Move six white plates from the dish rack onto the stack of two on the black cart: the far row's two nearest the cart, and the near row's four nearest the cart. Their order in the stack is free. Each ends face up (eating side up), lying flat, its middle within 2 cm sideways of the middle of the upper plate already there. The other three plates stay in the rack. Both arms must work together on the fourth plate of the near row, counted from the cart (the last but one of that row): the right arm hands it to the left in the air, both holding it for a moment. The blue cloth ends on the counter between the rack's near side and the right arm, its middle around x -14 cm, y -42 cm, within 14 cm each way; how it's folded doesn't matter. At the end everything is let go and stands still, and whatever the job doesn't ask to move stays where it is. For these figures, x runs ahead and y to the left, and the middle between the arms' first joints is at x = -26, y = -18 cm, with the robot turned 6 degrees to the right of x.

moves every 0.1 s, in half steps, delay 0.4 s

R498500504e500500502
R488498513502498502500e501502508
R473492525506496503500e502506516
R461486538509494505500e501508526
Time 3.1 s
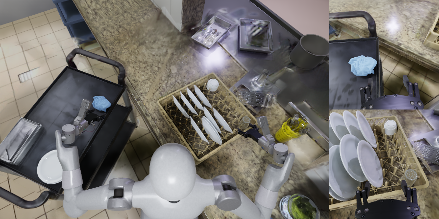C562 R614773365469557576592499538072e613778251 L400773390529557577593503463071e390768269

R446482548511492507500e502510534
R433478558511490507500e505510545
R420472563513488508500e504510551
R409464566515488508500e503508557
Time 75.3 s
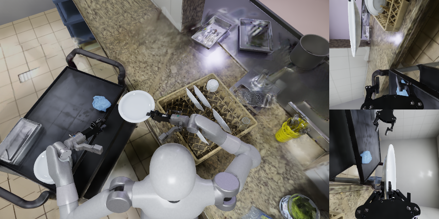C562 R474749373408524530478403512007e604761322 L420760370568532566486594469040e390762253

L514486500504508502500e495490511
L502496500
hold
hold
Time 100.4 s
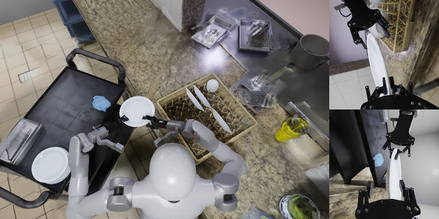C562 R472762369411534530473407526063e597774317 L446762372571533562477594476008e394772260

R666458613505552495500e588374452
R684444611506556501500e579388433
R693434600507558505500e566408419
R690430579507556509500e552430416
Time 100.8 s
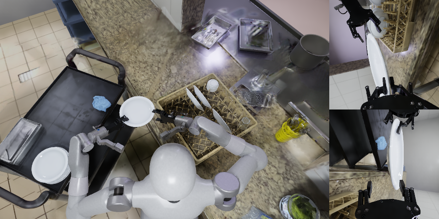C562 R491761384422540547472409532063e614752316 L446762372571533562477594476008e394772260

R668434557509548511500e540452422
R633448536507536509500e526470437
R582468518503522506500e515484461
R535484508502510502500e506494483
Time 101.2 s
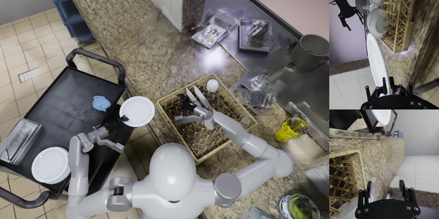C562 R528750403444537574490408538063e627734305 L446762372571533562477594476008e394772260

R510496501
hold
hold
hold
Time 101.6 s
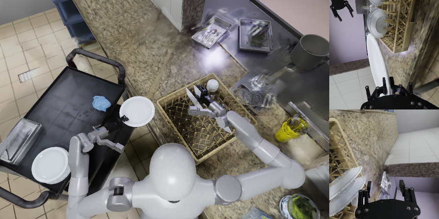C562 R546743408456532584501407536063e631729295 L446762372571533562477594476008e394772260

L490502503500496498493e503504494
L461508507499484492493e513512477
L414516508498468484493e528520451
L361532499496450479493e544524423
L313552477492434479493e559518398
L270570440490422483493e569504381
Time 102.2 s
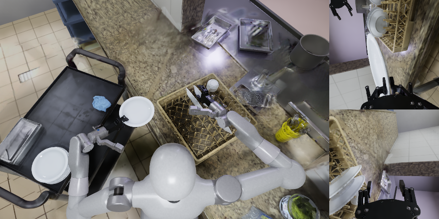C562 R546743408457532584501407536063e631729295 L443762373569532565480595475008e396773256

L241578392485414492493e578484372
L229572338482412502493e582462371
L243548296480416512493e583442381
L274518273479422522493e581432397
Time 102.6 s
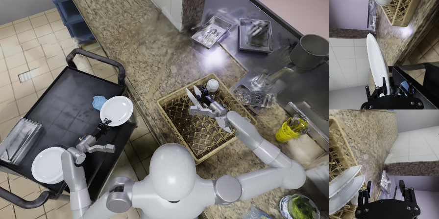C562 R546743408457532584501407536063e631729295 L407771369538527588506595469008e406775239

L321488283479436526493e570430418
L374472322483452522493e553438442
L427474388490472515493e532460468
L473486456495490505493e512484487
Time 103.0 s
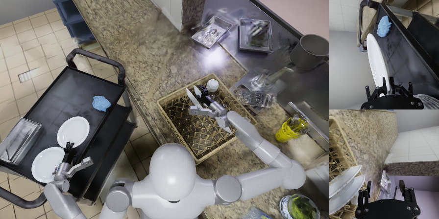C562 R546743408457532584501407536063e631729295 L355782331480539590520591465008e421767217

L493494493
L500496500
L500496502
L500496502
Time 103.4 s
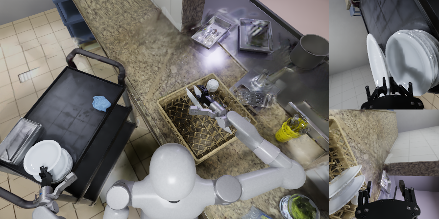C562 R546743408457532584501407536063e631729295 L338778306456543579519590462008e430758208

L500496502
L500496502
hold
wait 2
L505522495
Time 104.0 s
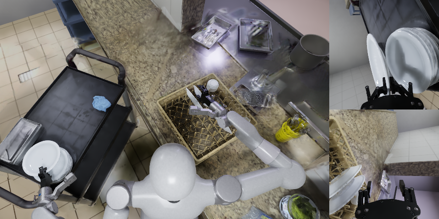C562 R546743408457532584501407536063e631729295 L338778306456542579519591462008e431758208

L509544489502500502493
L510558485
L510556487
L507550491
L505546493
L502526496500500500519
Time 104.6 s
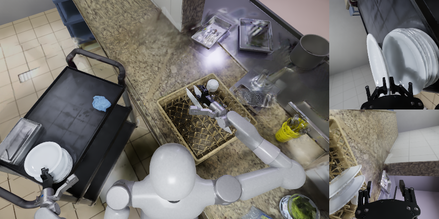C562 R546743408457532584501407536063e631729295 L340784305456542579518591462008e433761208

L500510498500500500519
L500504500500500500515
hold
L500504498
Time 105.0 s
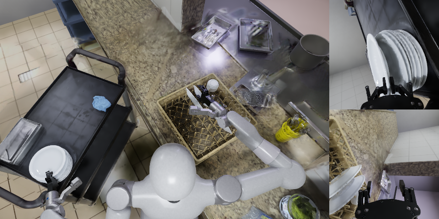C562 R546743408457532584501407536063e631729295 L340792303456542579518591462011e436764209

L500504498
hold
L500504500487500492500
L500506502476500485500
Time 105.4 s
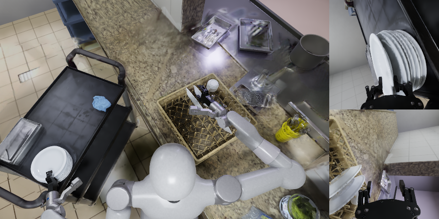C562 R546743408457532584501407536063e631729295 L340792303456541579518591463026e435763209

L499498506470502484500
L500500504470502484500
L500500504469502486500
L500500502469500486500
L507494491477500489500e471490511
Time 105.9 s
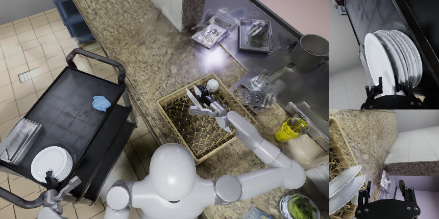C562 R546743408457532584501407536063e631729295 L340794303460556572526583451026e430758208

L513490477483502492500e493506505
L517478472494502497540
L518470468500500500540
L506448487498498500533
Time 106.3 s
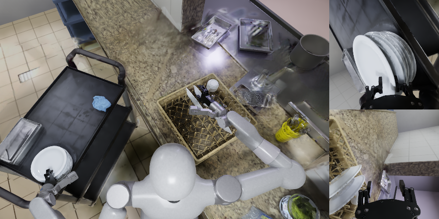C562 R546743408457532584501407536063e631729295 L341794301467574558535567434026e422751208

L492426513498500500514e471484511
L484408532498502502505e451478518
L480404532
L488442519
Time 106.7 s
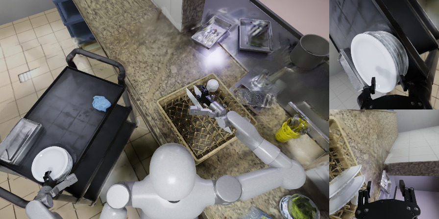C562 R546743408457532584501407536063e631729295 L343785298468576557535566433068e420749209

L496484503
L500504496
L500504498
L500504498
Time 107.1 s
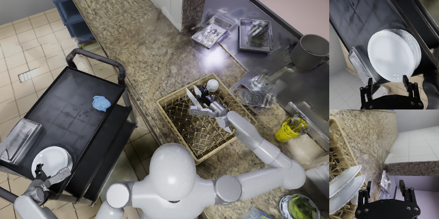C562 R546743408457532584501407536063e631729295 L341771304468575558534566433070e414746211

L500504496
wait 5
L502500504502500498500e500502500
L506502521509502495500e500508504
L513504542519502492500e497518508
L521502563528502487500e495528511
L529500580534504482500e492534517
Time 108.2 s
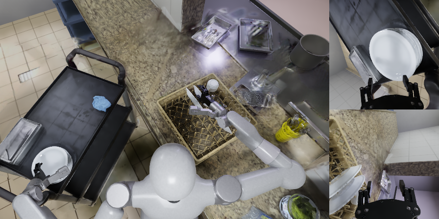C562 R546743408457532584501407536063e631729295 L341771303468576557535565433070e413746212

L532494599541504479500e489540523
L533488607548502474500e489546527
L536478615552500468500e488550533
L536468619555498464500e485552539
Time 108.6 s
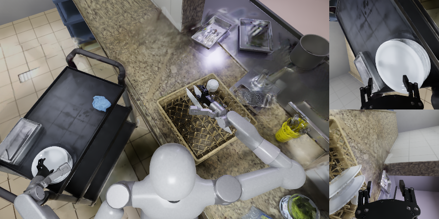C562 R546743408457532584501407536063e631729295 L346772317478564573542574448070e412751214

L534460621557496461500e485554544
L528456616556494456500e486556551
L525454614554492452500e485554559
L521454611550490450500e482552564
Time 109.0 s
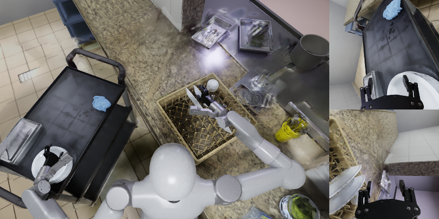C562 R546743408457532584501407536063e631729295 L352767338488540591558577474070e410759220

L517460611545488447500e481548570
L515468609539488444500e481544576
L517482607531488443500e482538580
L519496607523490442500e482530584
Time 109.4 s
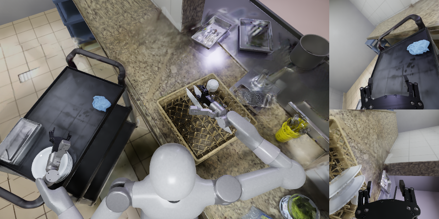C562 R546743408457532584501407536063e631729295 L356759361489506599582556506070e407770231

L529506608515490445500e482524586
L537518607506492448500e482516586
L552528603498494451500e482508586
L559538596489494456500e484500585
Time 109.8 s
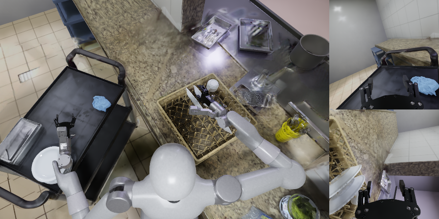C562 R546743408457532584501407536063e631729295 L358756382477491597596514524070e403777246

L570542589482496464500e484494583
L575544578478498469500e484488581
L577544564475498477500e485482575
L573544549470498484500e486476569
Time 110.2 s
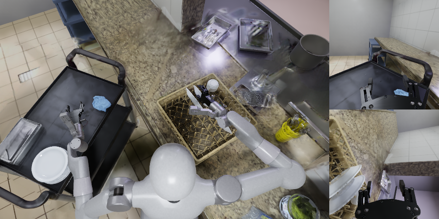C562 R546743408457532584501407536063e631729295 L369766404468506595592476532070e400779265

L568542534467500490500e486472565
L560536521468500494500e487470557
L549532510468498500500e488468551
L536528500469498504500e488468547
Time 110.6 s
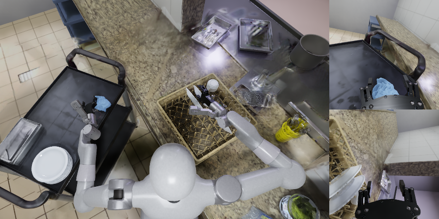C562 R546743408457532584501407536063e631729295 L382777415469529590586468540070e397776278

L527520493471500507500e489468539
L516518486473498509500e490468533
L508510485476498511500e492470529
L504506484478498512500e493474525
